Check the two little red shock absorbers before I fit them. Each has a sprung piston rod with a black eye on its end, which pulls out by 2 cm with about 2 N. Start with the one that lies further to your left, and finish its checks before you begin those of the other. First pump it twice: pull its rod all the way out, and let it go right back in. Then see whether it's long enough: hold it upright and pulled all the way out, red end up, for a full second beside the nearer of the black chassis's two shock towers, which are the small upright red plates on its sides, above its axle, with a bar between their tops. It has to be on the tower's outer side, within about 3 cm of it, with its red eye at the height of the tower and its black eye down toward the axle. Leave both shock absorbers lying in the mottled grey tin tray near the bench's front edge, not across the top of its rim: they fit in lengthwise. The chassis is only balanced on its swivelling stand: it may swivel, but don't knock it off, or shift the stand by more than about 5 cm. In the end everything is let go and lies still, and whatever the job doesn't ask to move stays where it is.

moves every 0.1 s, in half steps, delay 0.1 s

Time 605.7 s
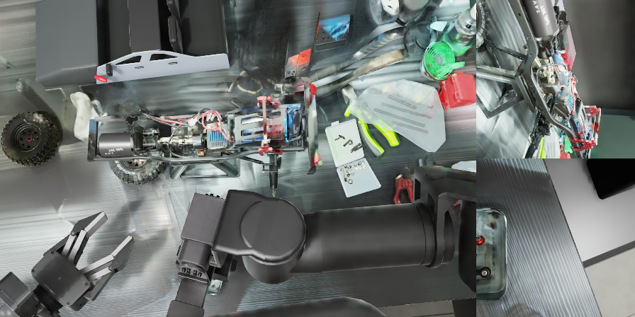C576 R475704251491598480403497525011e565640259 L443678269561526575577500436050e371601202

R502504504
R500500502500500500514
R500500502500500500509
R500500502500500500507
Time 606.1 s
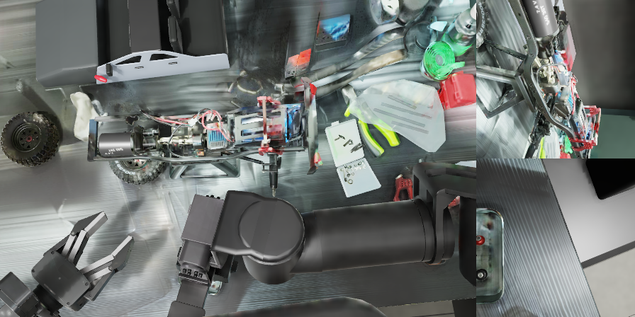C576 R475704251492598480403497525020e565640260 L443678269561526575577500436050e371601202

hold
hold
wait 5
R500484502
R500470502500504500500
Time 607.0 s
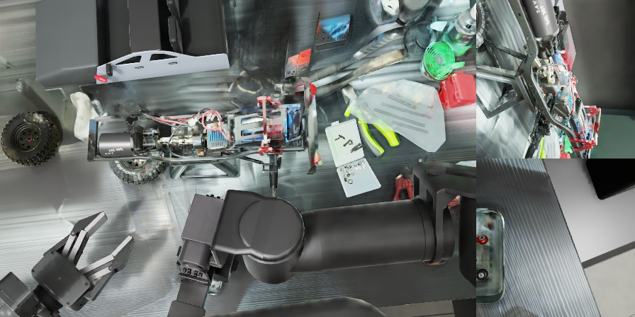C576 R475704252492598480403497525020e565640260 L443678269561526575577500436050e371601202

R501448506498510500500
R505436511496512500500
R510432519496512500515
R513434526496512500515e512474532
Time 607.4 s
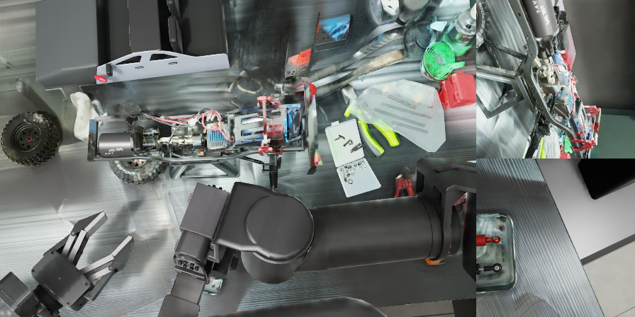C576 R477691254491597477406499533028e567637263 L443678269561526575577500436050e371601202

R513448526498510500510e512470538
R513464526500508498500
R509484511
R502494504
